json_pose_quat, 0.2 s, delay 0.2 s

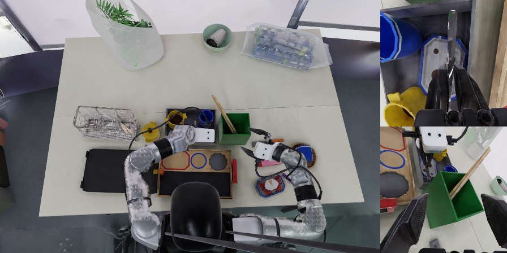R 298 -191 157, 59 72 -38, 77 -34 55, 64. L 351 -20 45, 27 -28 -92, -95 6 -30, 7. Camera -26 20 1103, 37 -1 -93, -3 -100 0
{"right": {"position": [0.298, -0.191, 0.157], "rotation": [0.071, -0.604, -0.569, -0.554], "gripper": 0.064}, "left": {"position": [0.351, -0.020, 0.045], "rotation": [0.007, -0.658, 0.726, -0.199], "gripper": 0.007}}

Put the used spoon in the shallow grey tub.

{"right": {"position": [0.261, -0.223, 0.140], "rotation": [0.070, -0.608, -0.666, -0.426], "gripper": 0.065}, "left": {"position": [0.358, -0.022, 0.031], "rotation": [0.012, -0.655, 0.725, -0.212], "gripper": 0.023}}
